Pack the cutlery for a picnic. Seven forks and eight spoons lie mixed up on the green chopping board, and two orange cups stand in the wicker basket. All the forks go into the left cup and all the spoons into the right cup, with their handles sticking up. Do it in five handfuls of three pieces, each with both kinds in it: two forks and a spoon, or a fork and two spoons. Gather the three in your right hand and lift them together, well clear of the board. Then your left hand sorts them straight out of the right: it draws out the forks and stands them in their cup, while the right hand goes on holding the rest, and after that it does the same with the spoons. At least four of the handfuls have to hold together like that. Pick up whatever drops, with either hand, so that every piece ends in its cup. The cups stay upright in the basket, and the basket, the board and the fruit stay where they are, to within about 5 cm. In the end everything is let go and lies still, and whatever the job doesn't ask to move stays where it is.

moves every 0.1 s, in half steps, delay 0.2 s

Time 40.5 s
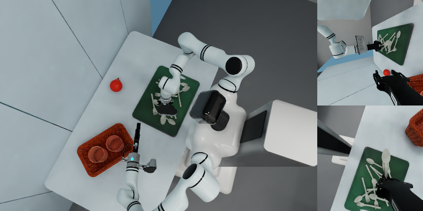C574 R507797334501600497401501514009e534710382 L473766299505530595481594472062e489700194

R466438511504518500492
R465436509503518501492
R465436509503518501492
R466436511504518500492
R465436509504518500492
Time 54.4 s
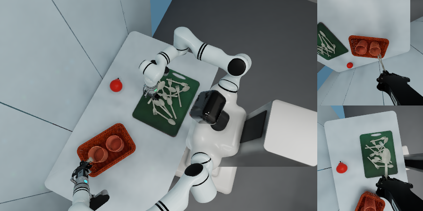C574 R492768338500600500582500443009e524697377 L410755254468578554421510439003e484669200

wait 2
L500510504
L501520508
L502536510
L504550511
L504558509
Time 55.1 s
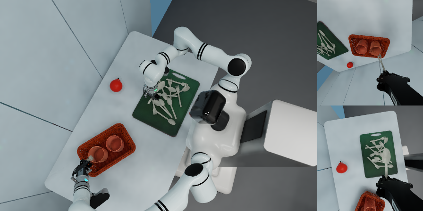C574 R492768338500600500582500443009e524697377 L409758257468577555421510439003e482671201

L503558507
L501558504
L504558505
L504558505
L502558506
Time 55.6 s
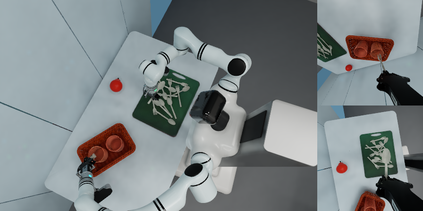C574 R492768338500600500582500443009e524697377 L409771260468577555421510439003e480679202

L500558506
L503552507
L504536505
L503530501
L498528501
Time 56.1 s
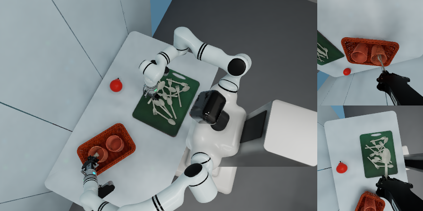C574 R492768338500600500582500443009e524697377 L409783262468577555421511440003e478689205

L503528501
L503522501
L501518497
L501512497
L502512499
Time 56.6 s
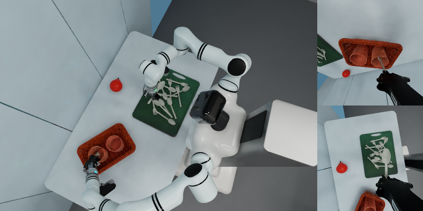C574 R492768338500600500582500443009e524697377 L409789263468577555421510439003e478693207

L501512497
L502514499
L501514497
L504512499
L503506497500502500515
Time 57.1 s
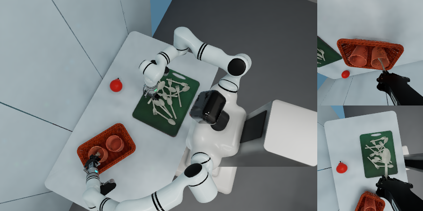C574 R492768338500600500582500443009e524697377 L409791263468577555421510439003e477695207

L500504496498500501515
L500504496498500501511
L502502495
L500502496
L501502497
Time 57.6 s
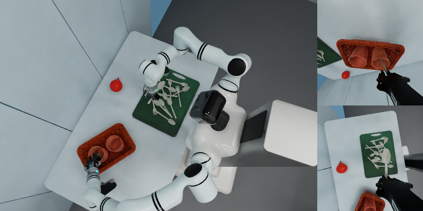C574 R492768338500600500582500443009e524697377 L409792263468577555421510440016e477696208

hold
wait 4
L502488495500500500512
L505478492500500500512
L510456488500498500508
L517440487
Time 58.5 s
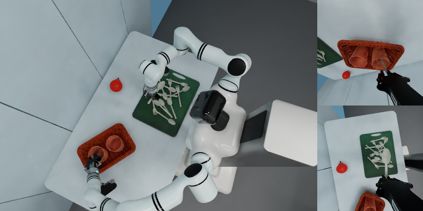C574 R492768338500600500582500443009e524697377 L410790263468577555420510440027e478692206

L526432505
L538434526502498499500
L543448541508500493500
L539464541512498487500
L543480541516498481500
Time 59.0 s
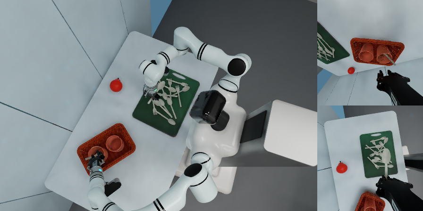C574 R492768338500600500582500443009e524697377 L419775267470577557422514440028e481680201

L544486543519498478500
L543490541519496478500
L543492541519496478500
L545492541521498477500
L545492541521498477500
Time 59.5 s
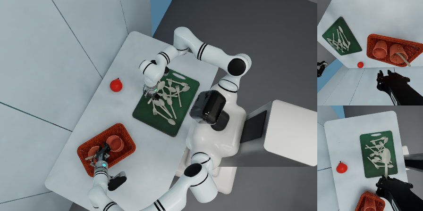C574 R492768338500600500582500443009e524697377 L431771278483571568428538442028e482680200

L544492539521496477500
L543492541521496475500
L543492540519496476500
L544490543519496478500
L546490543521496477500
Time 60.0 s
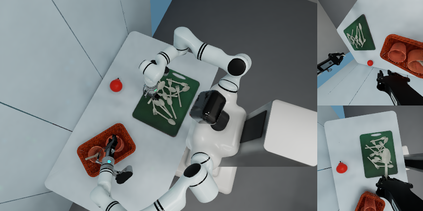C574 R492768338500600500582500443009e524697377 L442769288494560580440562449028e482686199

L548490542521498477500
L545490541521498477500
L543490541521496475500
L543490541521496475500
L543490541521496477500
